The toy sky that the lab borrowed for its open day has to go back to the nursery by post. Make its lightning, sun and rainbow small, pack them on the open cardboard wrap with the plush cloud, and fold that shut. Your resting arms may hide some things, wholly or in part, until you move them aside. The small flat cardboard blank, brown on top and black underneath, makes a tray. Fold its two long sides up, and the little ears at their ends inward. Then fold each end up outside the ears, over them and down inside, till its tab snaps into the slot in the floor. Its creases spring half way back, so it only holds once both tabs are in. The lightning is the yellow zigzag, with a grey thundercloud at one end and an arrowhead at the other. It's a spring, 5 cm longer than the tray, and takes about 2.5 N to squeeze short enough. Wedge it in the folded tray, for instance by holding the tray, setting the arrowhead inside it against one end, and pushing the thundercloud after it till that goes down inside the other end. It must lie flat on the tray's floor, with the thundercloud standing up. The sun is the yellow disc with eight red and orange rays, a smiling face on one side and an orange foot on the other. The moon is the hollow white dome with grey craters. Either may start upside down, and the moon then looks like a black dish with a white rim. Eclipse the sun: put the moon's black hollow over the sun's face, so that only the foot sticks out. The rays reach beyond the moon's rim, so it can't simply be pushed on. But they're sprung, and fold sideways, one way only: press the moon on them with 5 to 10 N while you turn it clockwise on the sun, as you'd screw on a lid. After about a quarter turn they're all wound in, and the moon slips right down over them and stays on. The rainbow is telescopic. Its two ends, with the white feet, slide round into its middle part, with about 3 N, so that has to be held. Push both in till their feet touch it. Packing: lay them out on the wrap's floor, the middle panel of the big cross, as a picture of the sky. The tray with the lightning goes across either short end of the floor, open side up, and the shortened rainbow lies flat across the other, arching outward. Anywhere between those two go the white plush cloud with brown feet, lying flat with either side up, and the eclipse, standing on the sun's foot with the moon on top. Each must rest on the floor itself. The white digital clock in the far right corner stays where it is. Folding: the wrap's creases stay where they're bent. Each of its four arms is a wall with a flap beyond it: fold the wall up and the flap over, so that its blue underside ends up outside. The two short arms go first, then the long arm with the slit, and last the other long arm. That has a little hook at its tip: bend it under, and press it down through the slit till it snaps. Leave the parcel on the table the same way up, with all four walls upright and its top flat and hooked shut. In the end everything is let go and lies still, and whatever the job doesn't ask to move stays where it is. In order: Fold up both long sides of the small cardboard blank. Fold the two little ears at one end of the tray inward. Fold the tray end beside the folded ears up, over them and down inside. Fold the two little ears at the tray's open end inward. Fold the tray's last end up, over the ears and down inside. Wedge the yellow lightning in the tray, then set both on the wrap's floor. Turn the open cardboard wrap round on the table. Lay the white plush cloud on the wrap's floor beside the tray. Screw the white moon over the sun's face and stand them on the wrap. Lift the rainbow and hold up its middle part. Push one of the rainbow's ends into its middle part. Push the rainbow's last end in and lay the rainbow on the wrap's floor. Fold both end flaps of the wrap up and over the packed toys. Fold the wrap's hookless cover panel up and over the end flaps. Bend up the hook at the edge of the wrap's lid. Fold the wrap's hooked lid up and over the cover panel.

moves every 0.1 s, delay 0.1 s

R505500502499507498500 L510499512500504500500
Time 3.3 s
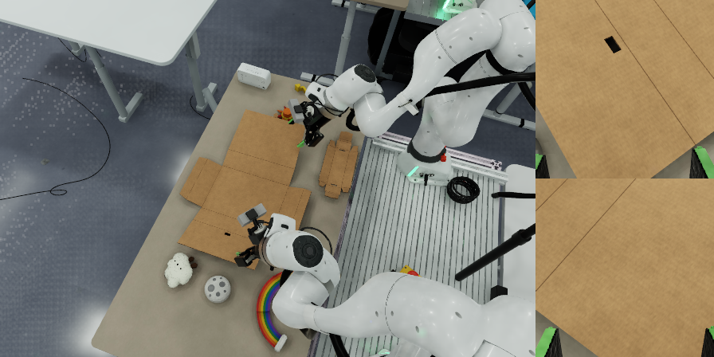C559 R525767451442582498469481593089e659660455 L490767349458584534577513563090e592660262

R511499503499514496500 L519498523500507500500
R511497503500511497500 L518497523501506500500
R511496502500511497500 L515497520500505500500
R511500504499514496500 L518497522500507500500
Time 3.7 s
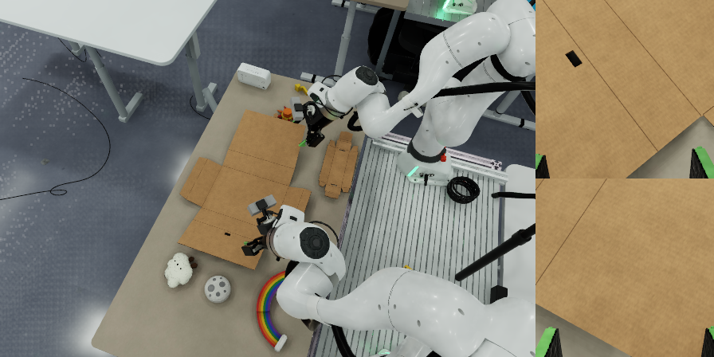C559 R529766452447584506486484598089e663660451 L497766357460584538582514556090e592660262

R509499503500511497500 L518498522500506499500
R509497502500511497500 L516498521500506499500
R512499504499514496500 L517498523500507500500
R510498503500511497500 L518498523500506500500
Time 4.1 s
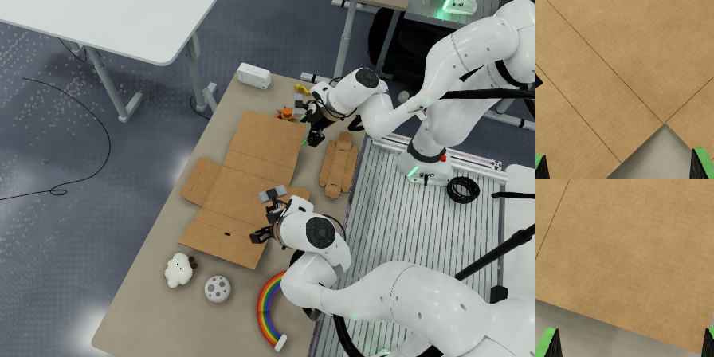C559 R533767454454588514504486599089e666661447 L505765367465584541587513547090e591660263

R509497502500511498500 L516499521500506500500
R512499505499515496500 L517498522500507500500
R510498503500512496500 L517498522500506499500
R509496502500511497500 L516499521500506499500
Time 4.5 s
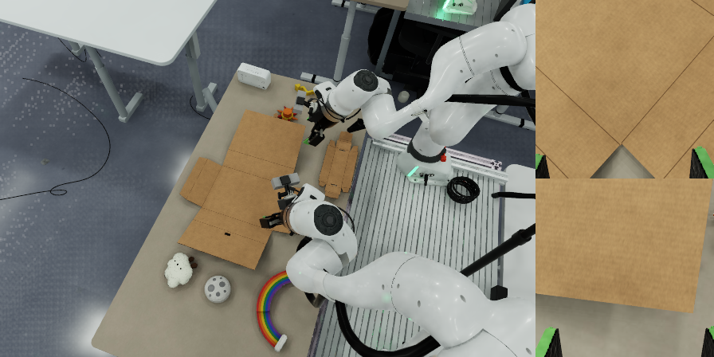C559 R537766455461590521521486597089e669662443 L513765376469584544591513538090e590660265

R511500503499514497500 L517498523500507500500
R510500503499511497500 L518499522501506500500
R509498501498511497500 L516500521500506500500
R512499503497514497500 L517500523500507500500
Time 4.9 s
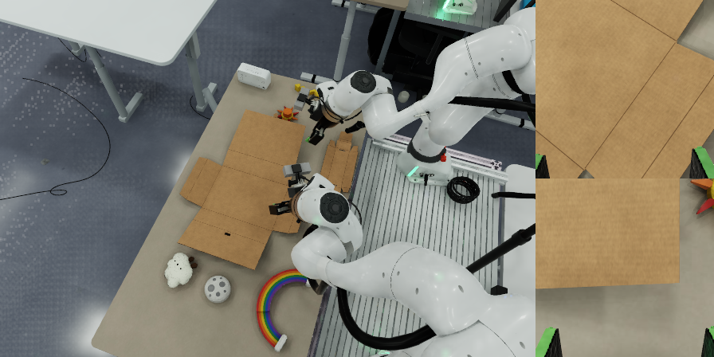C559 R542766456469592525538488592089e671663440 L519765384473584547595514529090e588660268

R510499502499511498500 L517500523500506499500
R510498502498512499495 L516501520499506495500
R513500503496517498495 L515502519498508491500
R516500505495518497494 L522501527498510488500
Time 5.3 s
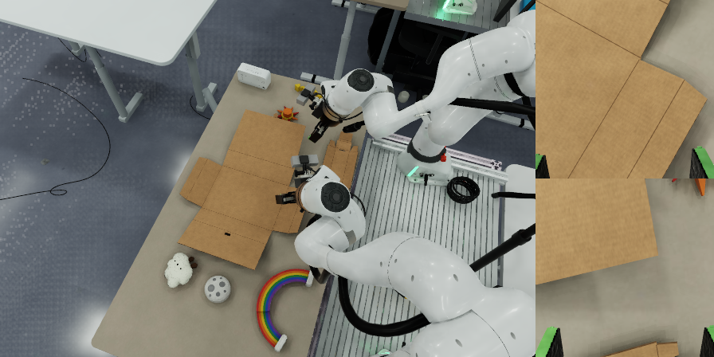C559 R547766458478594526556490582084e672664439 L528765393484586548598508519090e586660272

R515500502496518497500 L520502528498509488500
R516501503496518497495 L519503525498509489500
R515501503496518497500 L520502525499509489500
R514500503495518498500 L520503525499509489500
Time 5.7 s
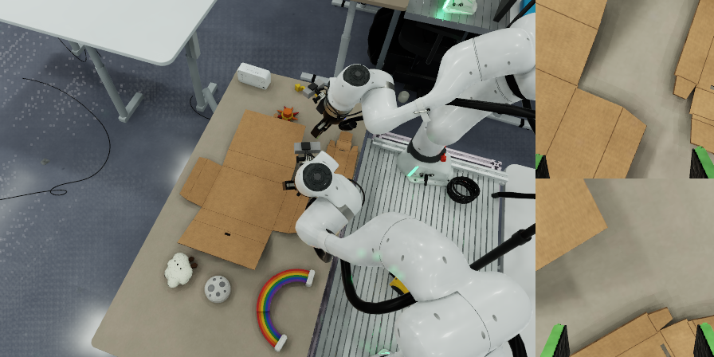C559 R553767459489596525576493564078e673665437 L537766404505589546599491506090e581662281

R515501503496518498500 L519504526498509489500
R515501503496517498500 L519504526498509489500
R515502503495518498500 L520503526498509488500
R515502503495518500500 L520503525498509488500
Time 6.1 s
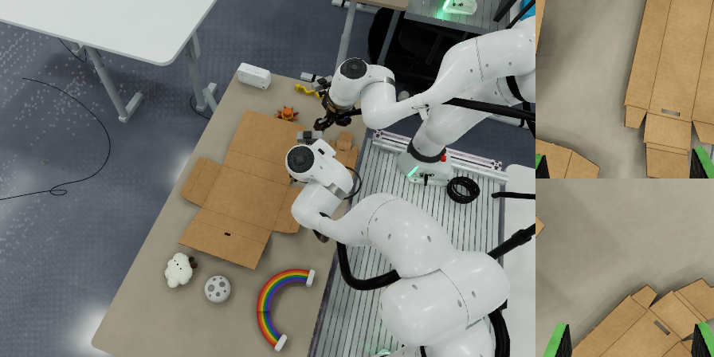C559 R560768460498598520591494541078e675665435 L546769414525588541597475493090e577666291

R516503504495518501500 L519503526498510489500
R516503503495518502500 L519503526498509489500
R516503503495517501500 L520504526498509489500
R508501502497509501500 L510501516499505493500
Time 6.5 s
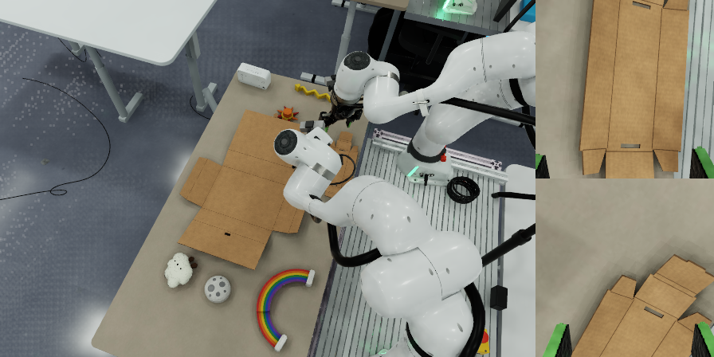C559 R566769462501599512599498515078e678667433 L555771424544583533590460482090e572671302

R507502501498509501500 L508501514499504494500
R508502501497511501500 L511500512499505493500
R511503503497511500500 L514501516499506493500
R506500501498506501500 L505502511500503496500
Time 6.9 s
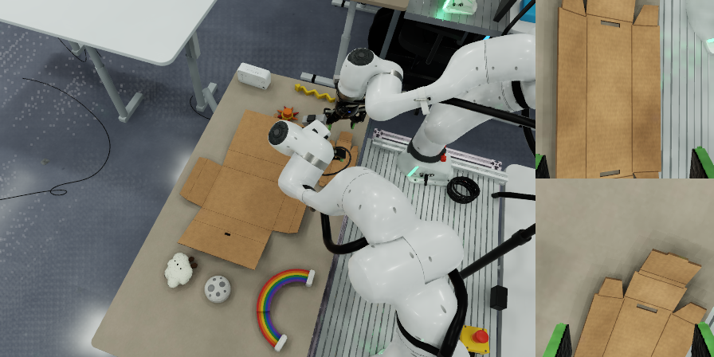C559 R569770463501600508600499501078e680668432 L559772430554579528584451476090e569676309

R506501500498508501500 L501498503
R509502501497511501500 L500497499
R511503503497510501500
R506501501498506501500
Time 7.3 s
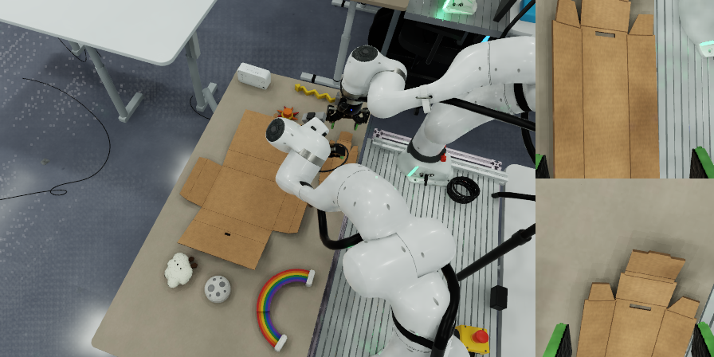C559 R573771464501600505599500487078e683670430 L559772431555579528583450476090e568678311

R504501500498505500500
R505501500498507500500
R507502502498508501500
R508502502498508501500
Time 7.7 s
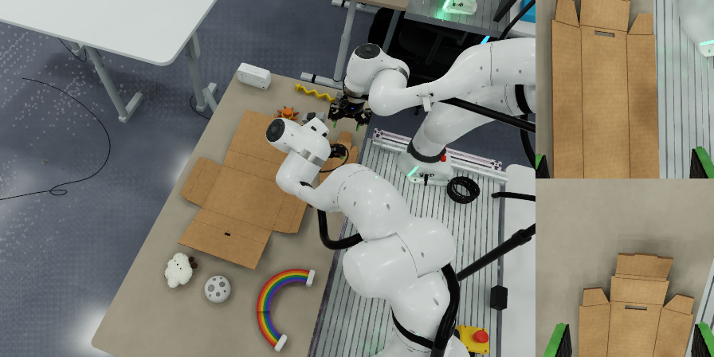C559 R575772464501600502597500478078e684671429 L559771431555578528583450476090e568678311

R506501501498506501500
R502500500499503500500
hold
hold
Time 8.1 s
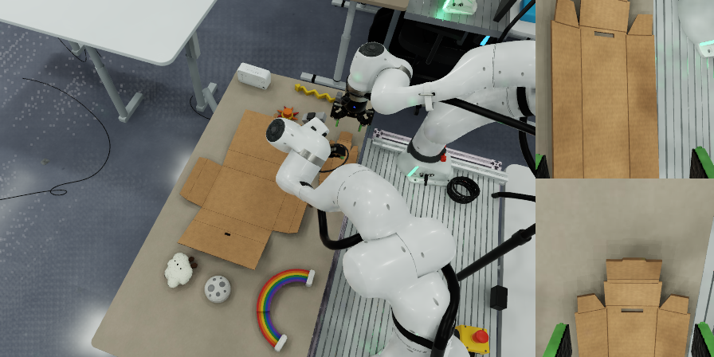C559 R576772464500600500596500472078e686672428 L559771431555578528583450476090e568678311

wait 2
R501513499
R502527499
R501535500
R499528499
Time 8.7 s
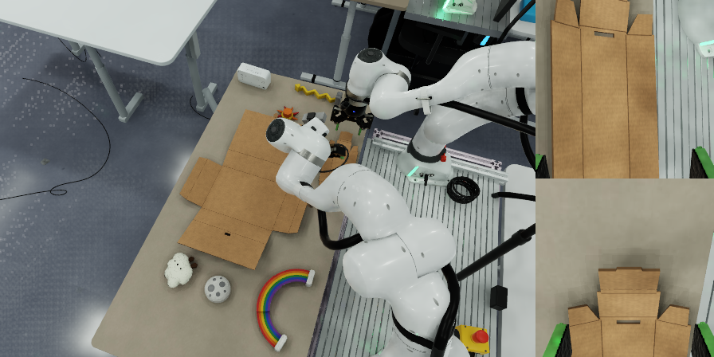C559 R577781464501600500596499472078e683670429 L559771431555578528583450476090e568678311

R499517499
R499513499
R500513499
R499513499
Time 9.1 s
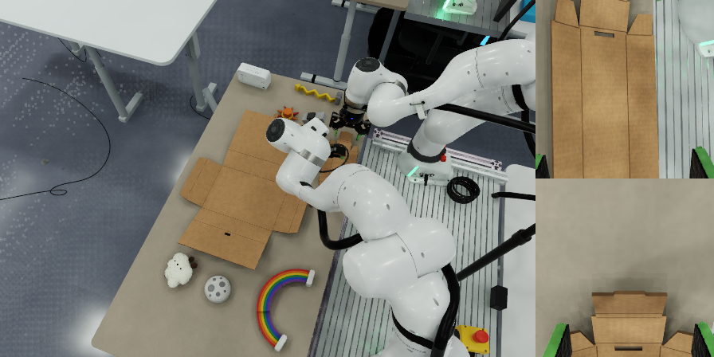C559 R577787464501600500596499472078e679668431 L559771431555578528583450476090e568678311

R499508499
R499506500
R500506500
R500509500
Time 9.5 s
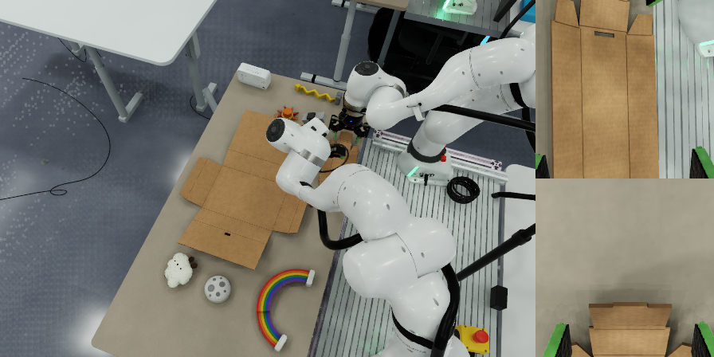C559 R577790464501600500596499472078e676667432 L559771431555578528583450476090e568678311

R499509500e492499498
R499508499e492499497
R499505500
R499503500
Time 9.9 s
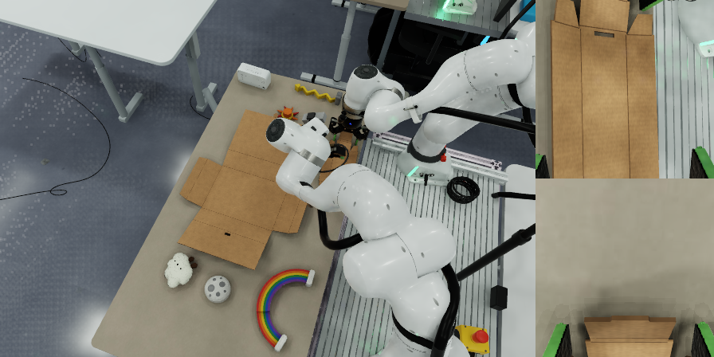C559 R577793464501600500596499472078e674666432 L559771431555578528583450476090e568678311

hold
hold
hold
hold
R500500500500500500460 L501510499
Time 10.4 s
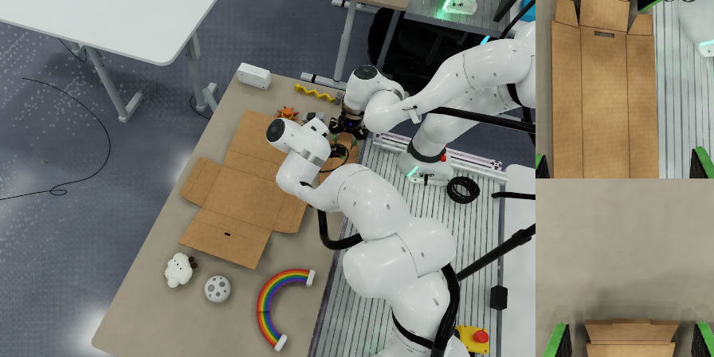C559 R577793464501600500596500472078e674666432 L559771431555578528583450476090e568679311

R500500500500501500460 L502521499500501500500
R500500500500501500460 L503528499
R500500500500500500460 L502526501
R500500500500500500460 L501518500
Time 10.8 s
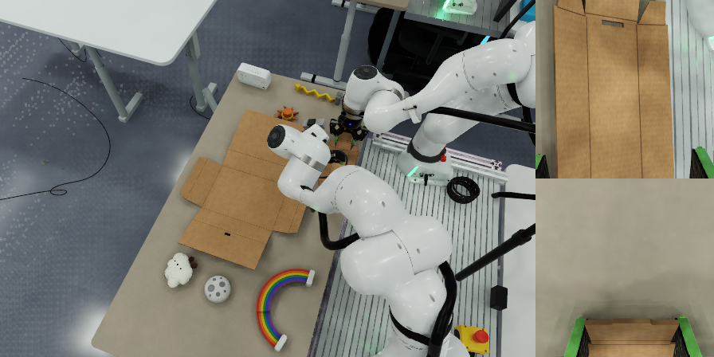C559 R577793464501600500596500471055e674666432 L560781430555578528583450475090e567680313

R500500500500500500460 L501514500
R500500500500500500460 L500513501
R500500500500500500460 L500514501
L500508501
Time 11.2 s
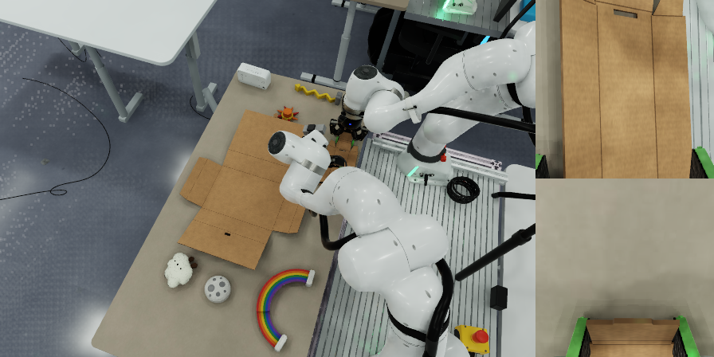C559 R577793464501600500596500471055e674666432 L561787430555578528583450475090e566682315

L500502501
L506498499
L511499497
Re500502494 L515498495500500502500
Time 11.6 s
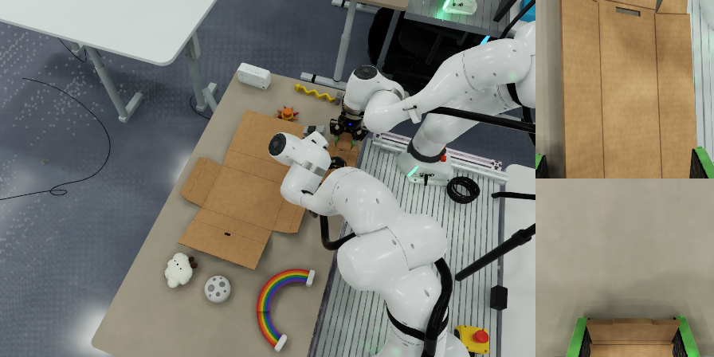C559 R577793464501600500596500471055e673666432 L563787429556578528583450475090e567681314

Re500502493 L515497495501500505500
L513500495502500510500
L514504495503500513500
L511508496504500516500
